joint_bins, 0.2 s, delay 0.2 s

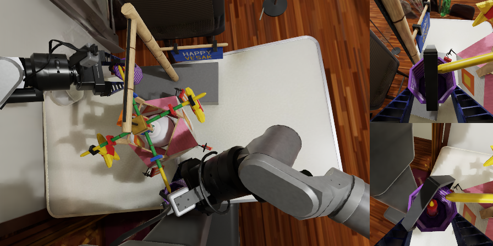R joints -59 -88 56 -132 46 -57 13, 174 -78 338, -36 70 -61, 88 47 1, 58. L joints -78 64 -68 -76 -47 -50 -27, 499 73 330, 18 -76 -62, -98 -22 -1, 58. Camera 284 -201 903, 11 19 -98, 0 -98 -19

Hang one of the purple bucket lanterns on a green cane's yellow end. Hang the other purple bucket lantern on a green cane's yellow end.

124 135 129 135 129 125 131 127 128 133 126 115 125 135 121 128
